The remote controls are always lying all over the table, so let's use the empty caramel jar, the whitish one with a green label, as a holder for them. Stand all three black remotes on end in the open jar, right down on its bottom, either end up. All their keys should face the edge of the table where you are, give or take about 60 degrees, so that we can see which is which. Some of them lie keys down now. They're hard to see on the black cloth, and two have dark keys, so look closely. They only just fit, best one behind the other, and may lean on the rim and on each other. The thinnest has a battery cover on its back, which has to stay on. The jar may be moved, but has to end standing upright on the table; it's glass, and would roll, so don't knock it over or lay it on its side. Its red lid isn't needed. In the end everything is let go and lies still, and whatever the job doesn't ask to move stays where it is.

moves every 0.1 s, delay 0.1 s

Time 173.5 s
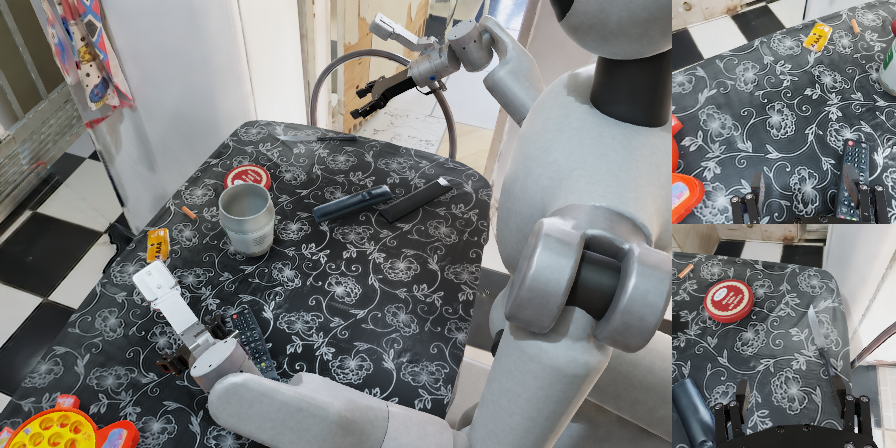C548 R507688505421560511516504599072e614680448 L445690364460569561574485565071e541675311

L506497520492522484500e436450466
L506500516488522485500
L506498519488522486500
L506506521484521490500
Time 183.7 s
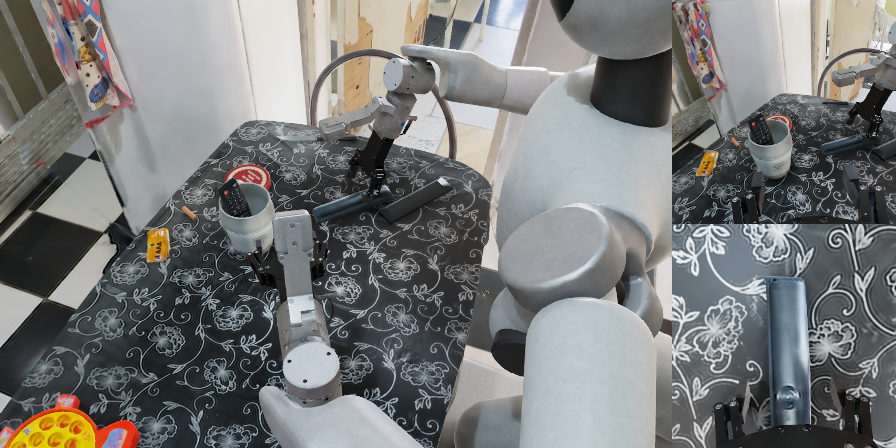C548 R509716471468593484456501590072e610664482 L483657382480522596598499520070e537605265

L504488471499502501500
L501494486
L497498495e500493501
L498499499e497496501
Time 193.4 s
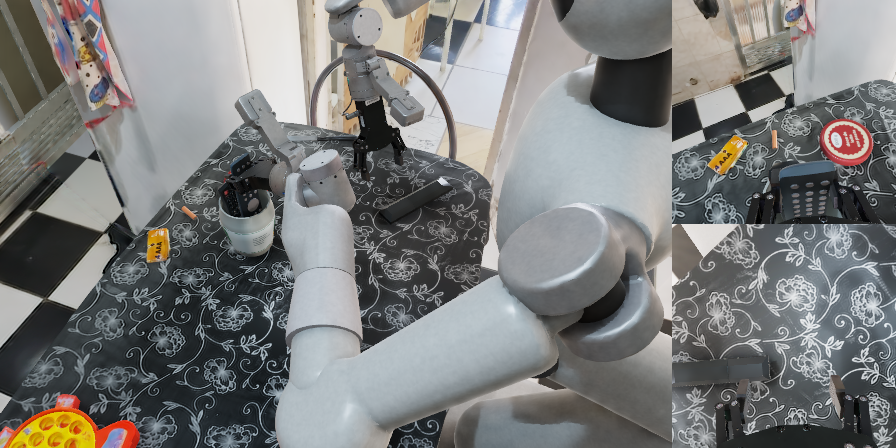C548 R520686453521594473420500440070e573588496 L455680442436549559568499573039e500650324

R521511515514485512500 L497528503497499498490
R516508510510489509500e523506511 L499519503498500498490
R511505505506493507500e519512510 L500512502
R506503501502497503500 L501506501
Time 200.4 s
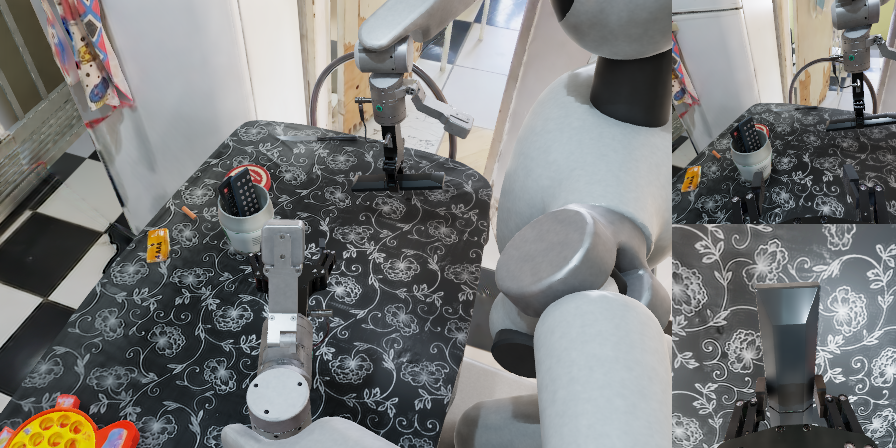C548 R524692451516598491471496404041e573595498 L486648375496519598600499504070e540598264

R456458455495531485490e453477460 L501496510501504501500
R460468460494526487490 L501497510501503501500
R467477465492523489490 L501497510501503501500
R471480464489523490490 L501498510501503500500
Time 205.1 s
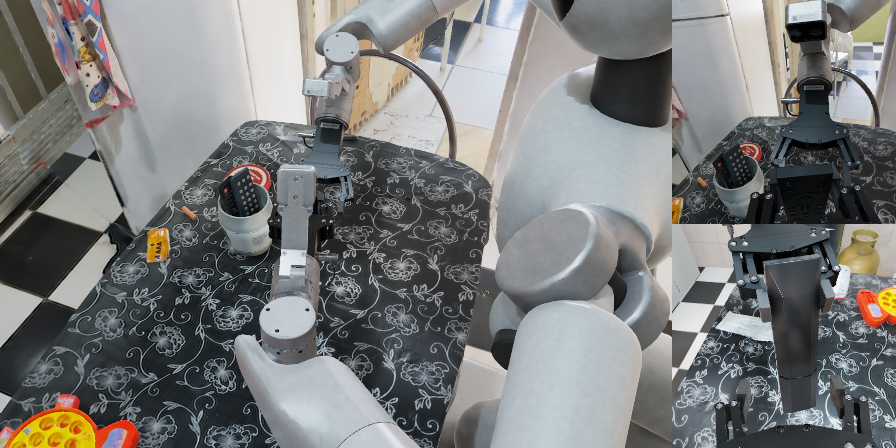C548 R491664408484543411402500518070e569602497 L486649398494521598600500506041e527613269

R514494557506517498500e561499522 L475484544495481500490
R514493557506517498500e562505517 L476486550496484500490
R513493556505518498500 L476489553497485499490
R513494556506518498500 L475491553497486499490
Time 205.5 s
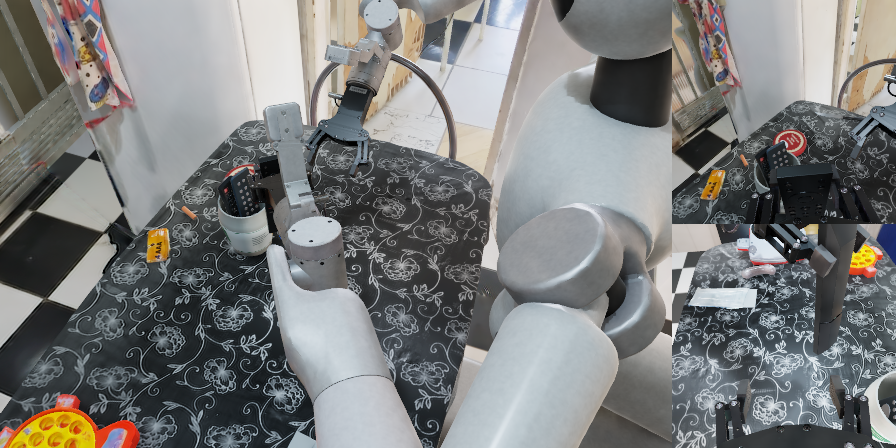C548 R496663431465552422409501541070e591600505 L474647414466531589593499536041e515625279

R510495543505513498500 L474499552496485499490e463545571
R506495528502509499500 L474505551496484498490e472541577
R503498512501504500500 L478519543497484496490
R502500504 L479530535497483496490
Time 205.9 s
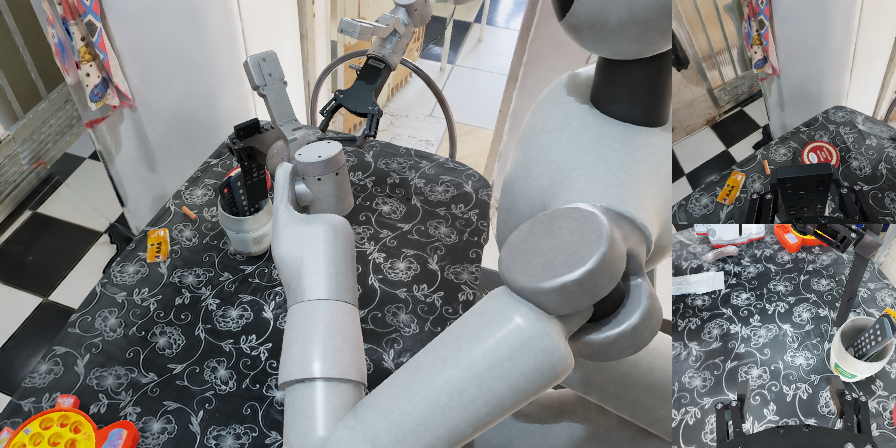C548 R499662447454557432417500556070e606601506 L462649433446538575581500558041e501642305

L490546519497488497490
L501555507498493498490
L501560500497494497490e518527507
L501558502497496497490e519526508
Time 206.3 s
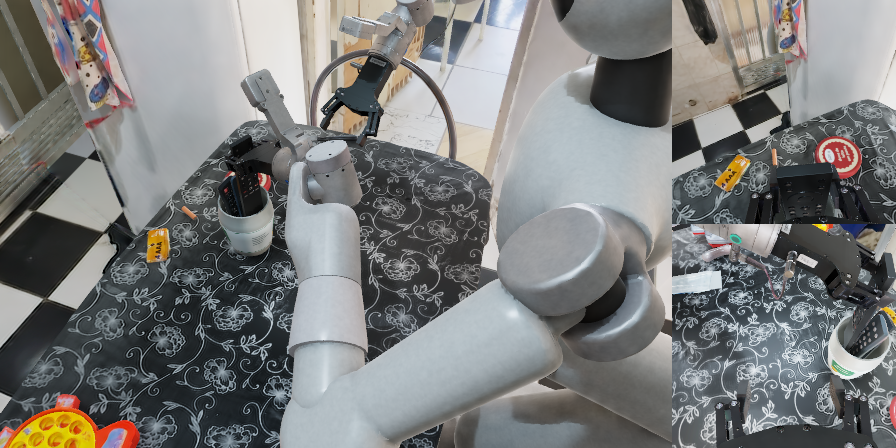C548 R500662447454557432417500556070e607601506 L457668439436542564570500571041e502651319

L500549502498497497490
L499542502498498498490
L498532503
L498528503498500498490
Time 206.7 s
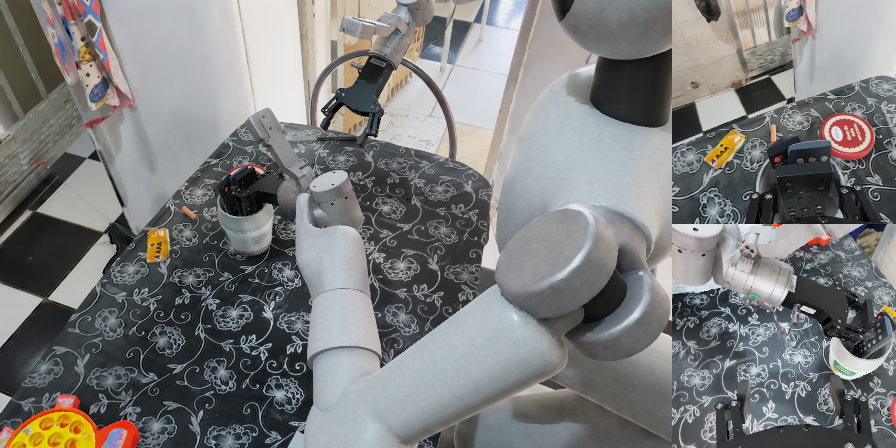C548 R500662447454557432417500556070e607601506 L457686440434545560568500574041e507658322

L499519502
L500512501e505506503
L501512499e505505502
L502511498
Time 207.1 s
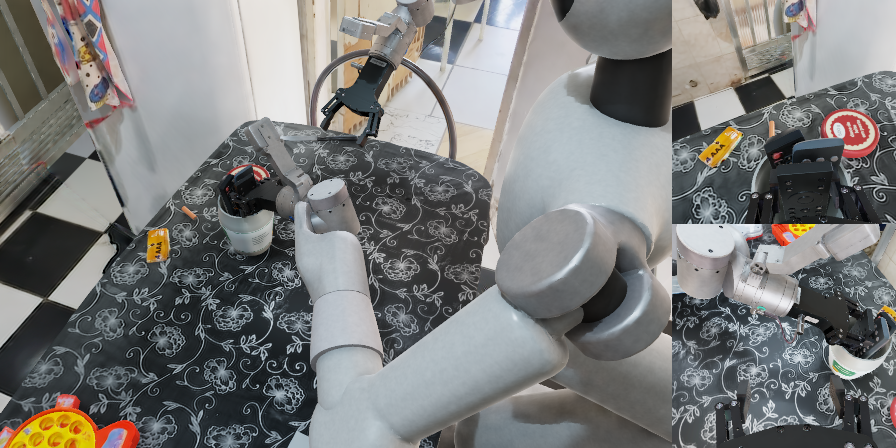C548 R500662447454557432417500556070e607601506 L455690441434545560568500574041e508660323

L502511498498500498490
L503511498497500498490
L503511498497500498490
L503511498
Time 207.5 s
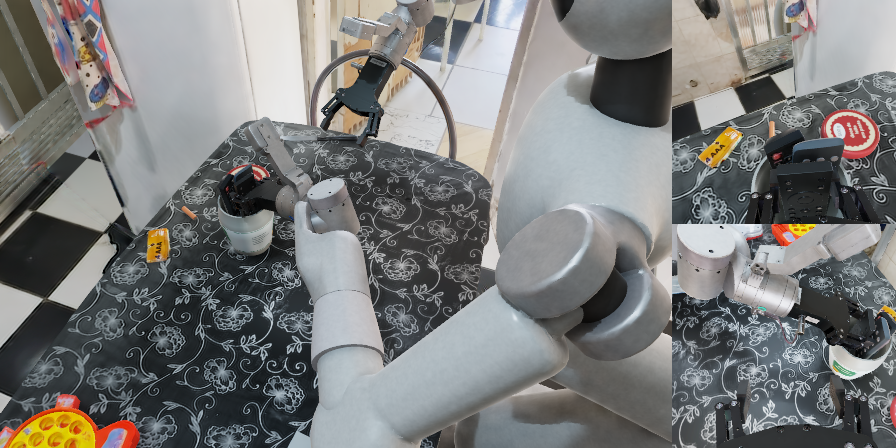C548 R500662447454557432417500556070e607601506 L455690442434545560567500574041e508660323

L502511497
L502511497
L503506497498500498515
L503501497498500498515
L502501498498500499512
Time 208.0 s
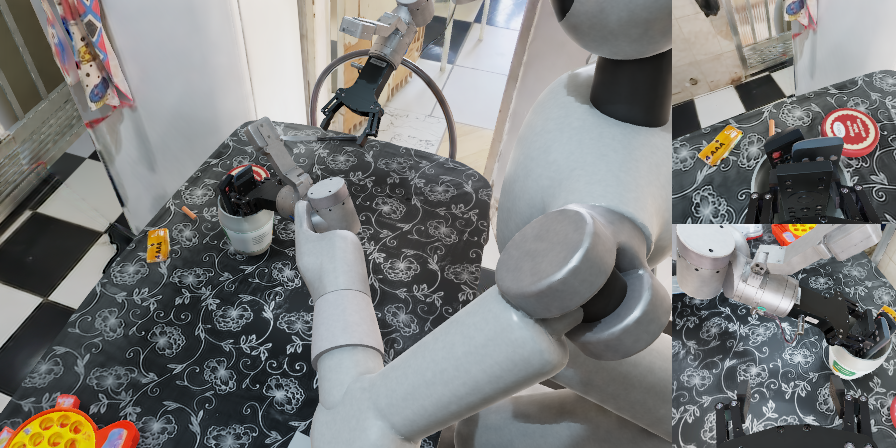C548 R500662447454557432417500556070e607601506 L456691441435547560567500574047e508660323

L499498500
L498498500
L498498500
L498498500
L498498500
hold
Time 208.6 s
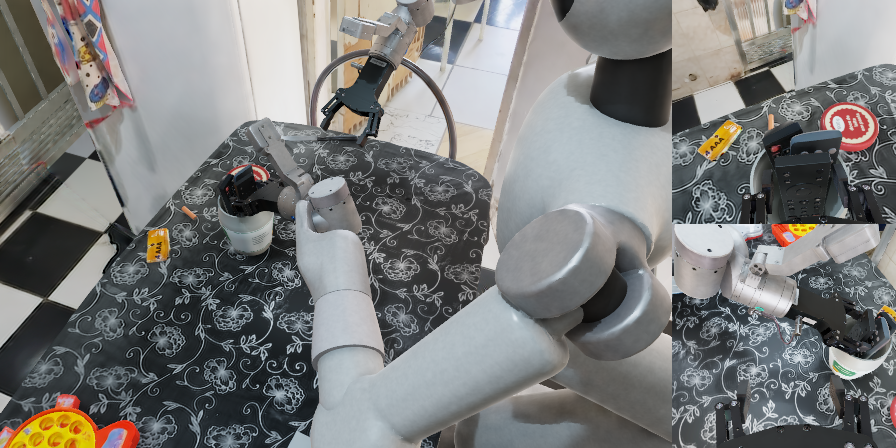C548 R500662447454557432417500556070e607601506 L456691441435548559567500574054e508660323

hold
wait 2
L508486493500505500500
L517472485500509500500
L523455476501512500517
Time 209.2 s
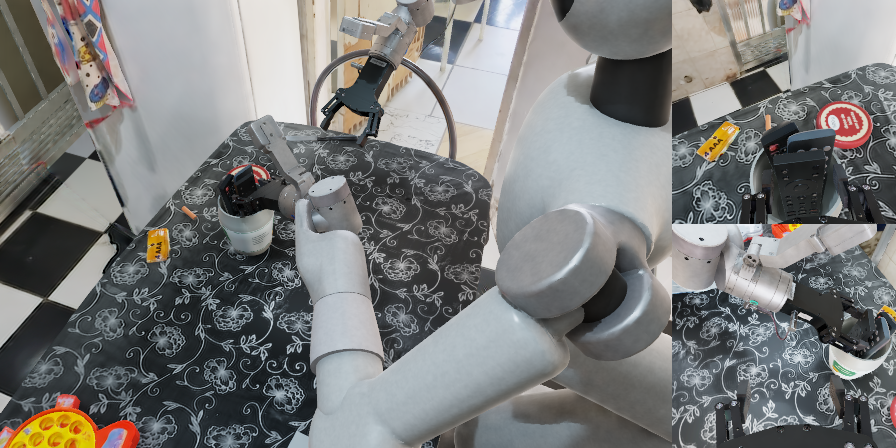C548 R500662447454557432417500556070e607601506 L459687439438548562571500571054e508658319

L530445471501515500517
L522454476501512501511
L514470484500508501500e504490478
L508487492500504500500e504499491
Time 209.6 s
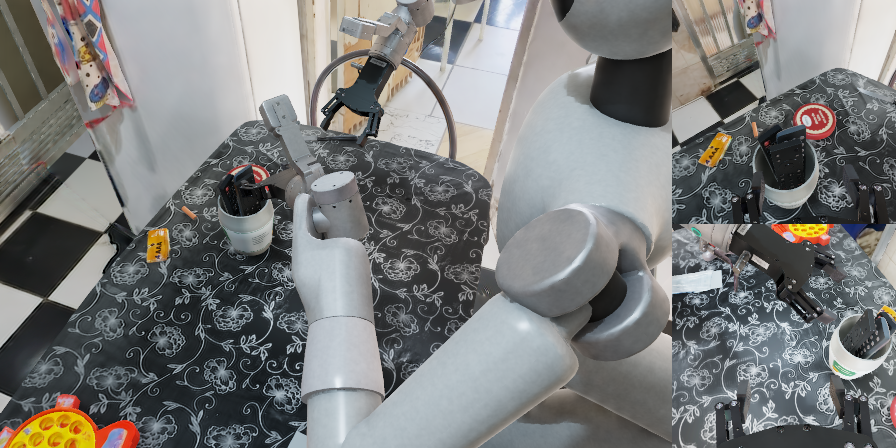C548 R500662447454557432417500556070e607601506 L469669430450548572582500557070e506650305

L503497497
L502501499
L502501500
L502501500
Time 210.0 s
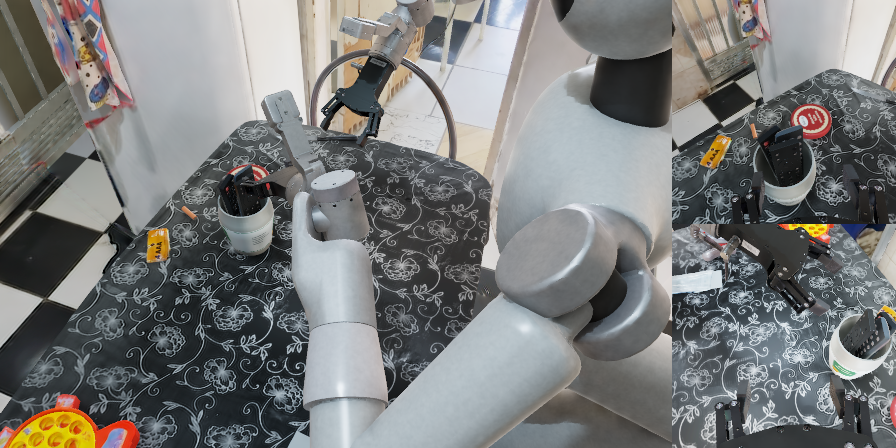C548 R500662447454557432417500556070e607601506 L470667428451547573583500555070e507650303

hold
hold
hold
hold
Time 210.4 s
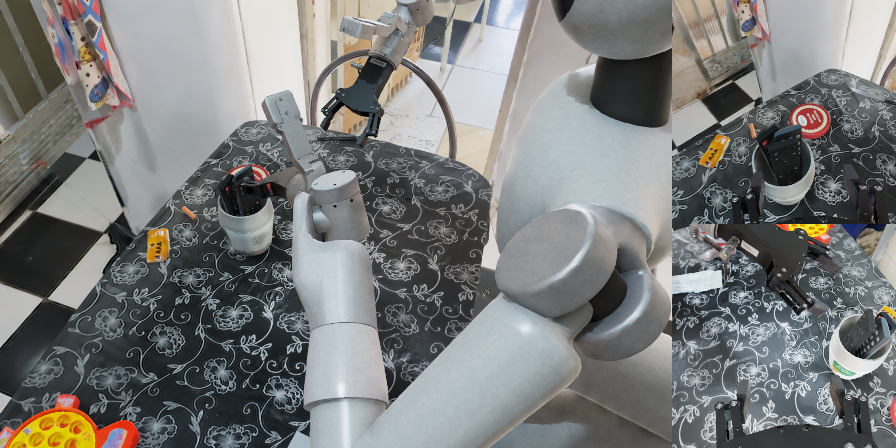C548 R500662447454557432417500556070e607601506 L470667428452547574583500555070e507650302

hold
hold
hold
hold
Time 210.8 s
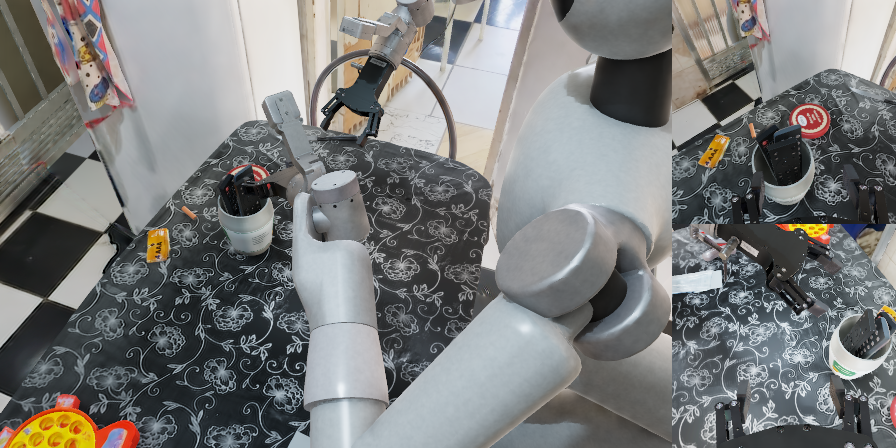C548 R500662447454557432417500556070e607601506 L470667428452547574583499555070e507650302

hold
hold
hold
hold
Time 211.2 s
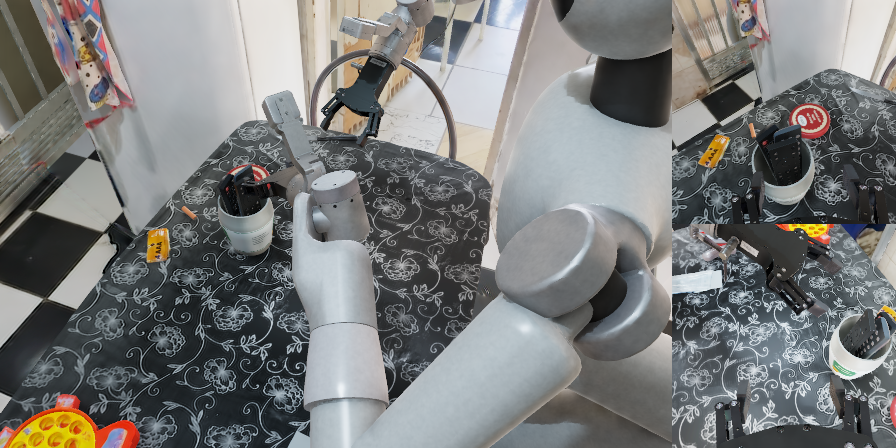C548 R500662447454557432417500556070e607601506 L470667428452547574583499555070e507650302

done
